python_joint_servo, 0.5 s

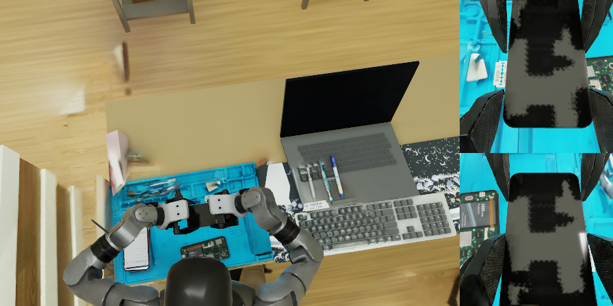R joints -43 -37 29 -19 10 45 70, 231 0 91, -9 74 -66, 99 11 -1, 66. L joints -35 64 -30 -30 -39 41 -46, 225 48 91, 9 -75 -66, -99 -13 2, 66. Camera 75 -48 1107, 31 -1 -95, -2 -100 0
right.servo_j([-0.746, -0.640, 0.510, -0.323, 0.175, 0.792, 1.227])
right.gripper.move(0.066)
left.servo_j([-0.610, 1.122, -0.525, -0.526, -0.682, 0.717, -0.802])
left.gripper.move(0.066)

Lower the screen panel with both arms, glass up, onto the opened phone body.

right.servo_j([-0.679, -0.640, 0.541, -0.401, 0.159, 0.795, 1.192])
right.gripper.move(0.051)
left.servo_j([-0.465, 1.169, -0.493, -0.626, -0.685, 0.681, -0.723])
left.gripper.move(0.051)
